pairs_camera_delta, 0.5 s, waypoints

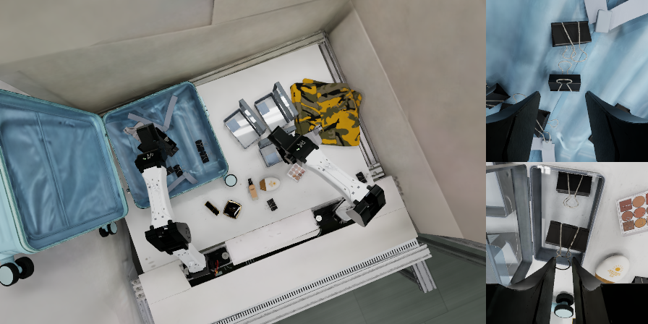R 165 -44 950, 15 -16 97, 53 85 6, 20. L -329 -58 977, -31 -29 91, 69 -73 1, 55. Camera 1061, 0 -8 -100

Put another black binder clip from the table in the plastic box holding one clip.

R: position x=+6 y=-1 z=+53 rotation rx=+0.2 ry=+1.9 rz=-3.9 grip=-15 | L: position x=-4 y=-5 z=+35 rotation rx=+2.9 ry=-0.7 rz=+0.0 grip=+11
